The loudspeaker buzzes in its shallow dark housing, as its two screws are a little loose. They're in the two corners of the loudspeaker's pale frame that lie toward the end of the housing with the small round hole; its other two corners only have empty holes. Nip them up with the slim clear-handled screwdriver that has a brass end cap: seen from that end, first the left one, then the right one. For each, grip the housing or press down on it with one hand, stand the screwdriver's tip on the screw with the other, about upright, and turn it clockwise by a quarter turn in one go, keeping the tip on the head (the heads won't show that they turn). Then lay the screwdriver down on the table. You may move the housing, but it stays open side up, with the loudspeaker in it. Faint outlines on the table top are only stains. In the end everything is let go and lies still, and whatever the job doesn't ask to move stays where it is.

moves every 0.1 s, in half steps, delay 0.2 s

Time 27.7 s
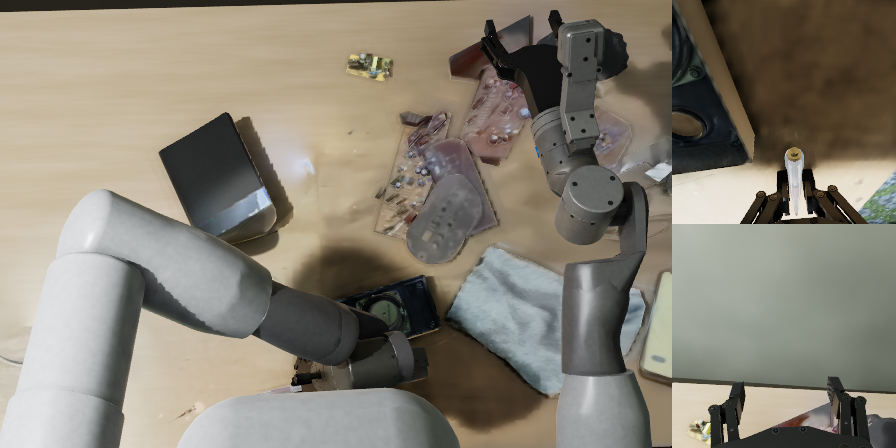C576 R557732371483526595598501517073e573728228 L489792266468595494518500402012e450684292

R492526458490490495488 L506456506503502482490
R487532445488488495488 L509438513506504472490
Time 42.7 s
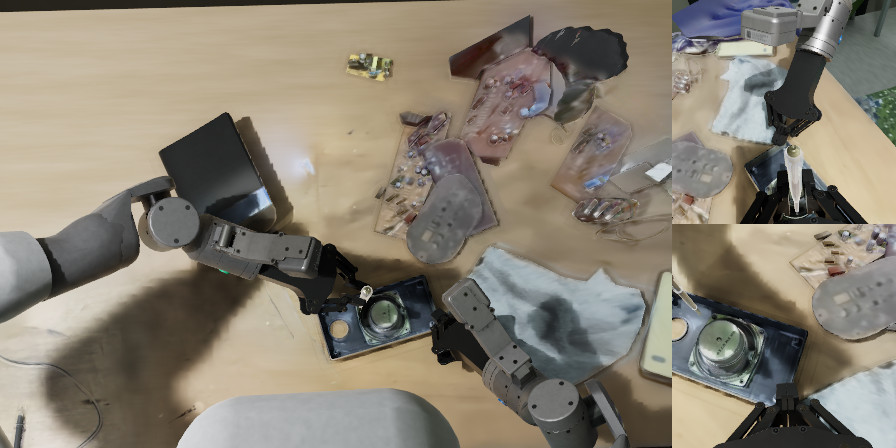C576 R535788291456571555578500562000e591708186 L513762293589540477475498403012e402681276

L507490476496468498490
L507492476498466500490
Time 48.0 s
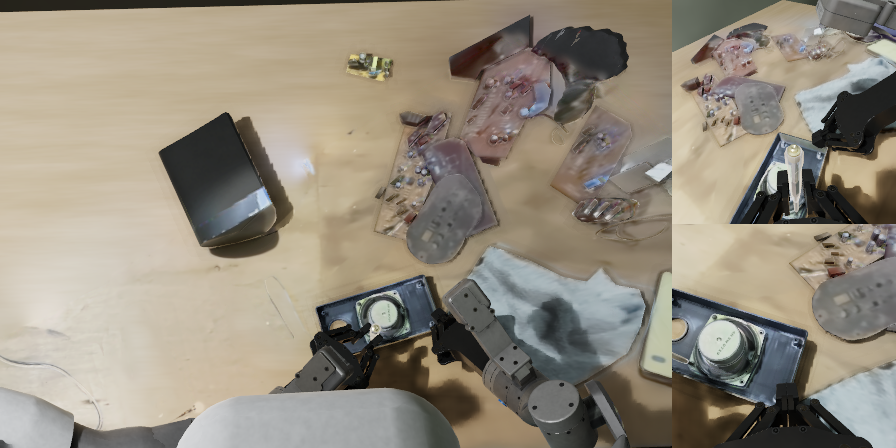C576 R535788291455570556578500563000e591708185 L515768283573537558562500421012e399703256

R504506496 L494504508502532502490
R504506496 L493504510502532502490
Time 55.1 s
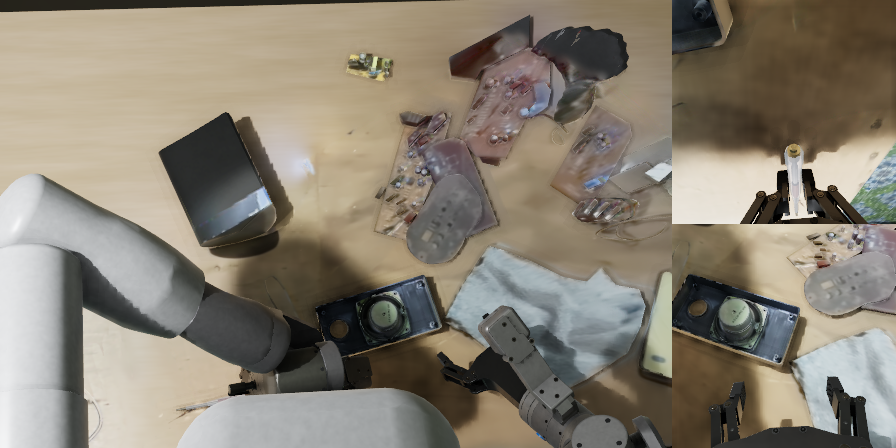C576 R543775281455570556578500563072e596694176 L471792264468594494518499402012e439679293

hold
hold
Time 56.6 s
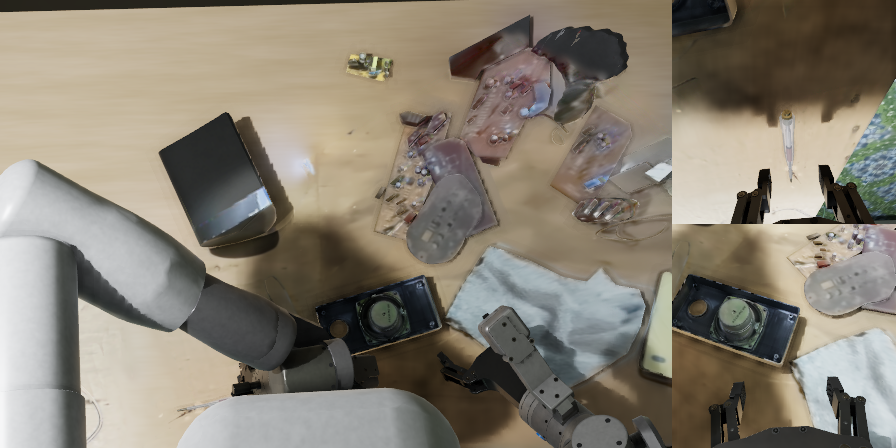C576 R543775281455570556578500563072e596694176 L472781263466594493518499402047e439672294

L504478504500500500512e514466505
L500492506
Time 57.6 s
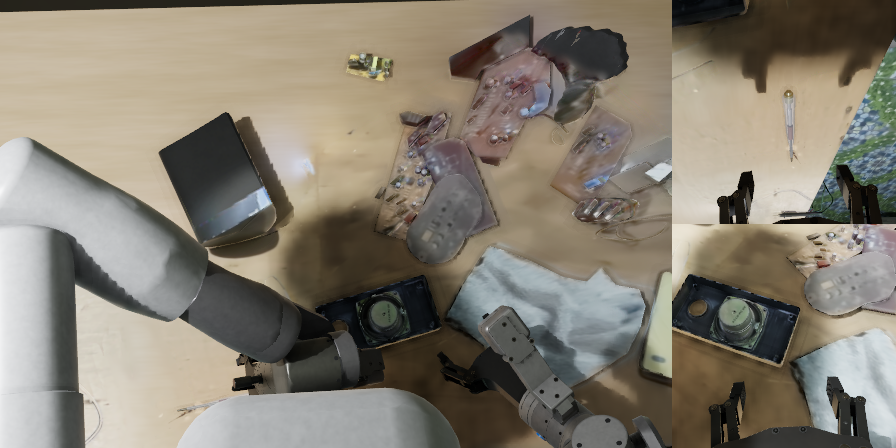C576 R543775281455570556578500563072e596694176 L473773264466594493518499402072e441664296

hold
hold
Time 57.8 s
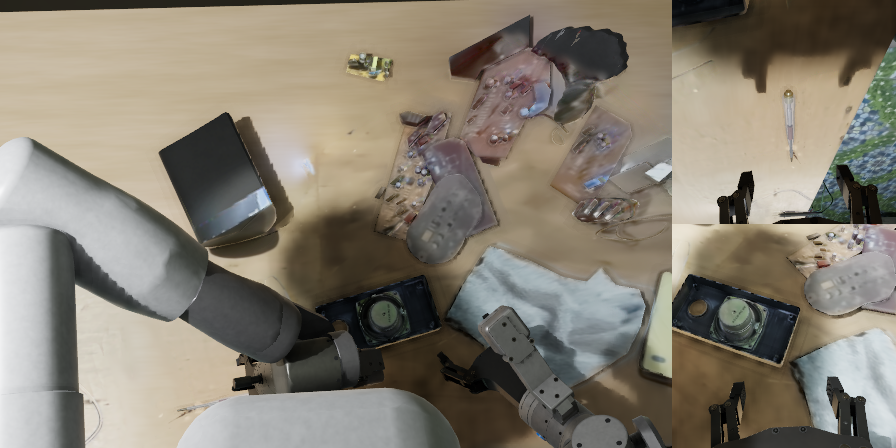C576 R543775281455570556578500563072e596694176 L473773264466594493518499402072e441664296

hold
hold
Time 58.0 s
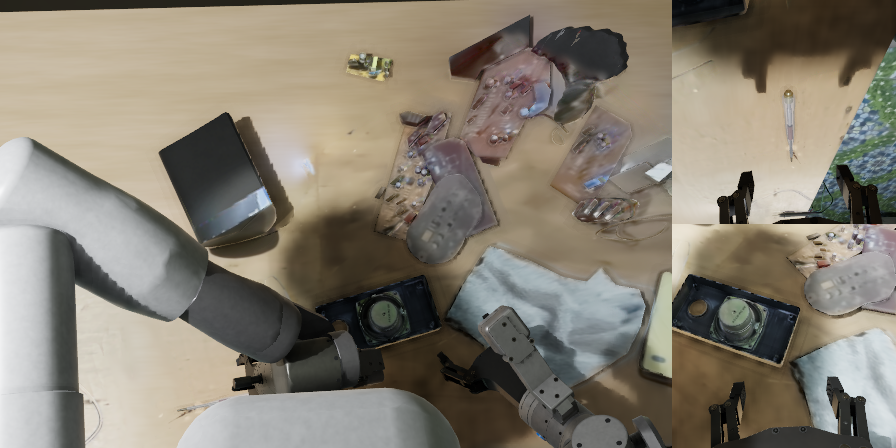C576 R543775281455570556578500563072e596694176 L473773264466594493518499402072e441664296

hold
hold
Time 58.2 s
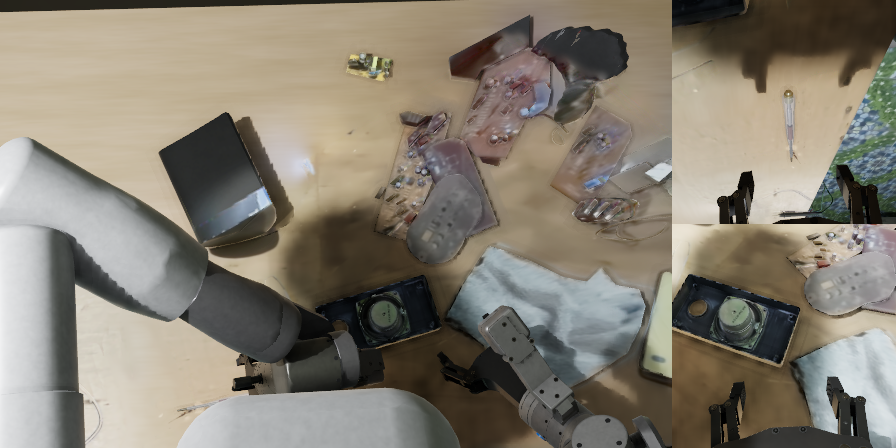C576 R543775281455570556578500563072e596694176 L473773264466594493518499402072e441664296

done
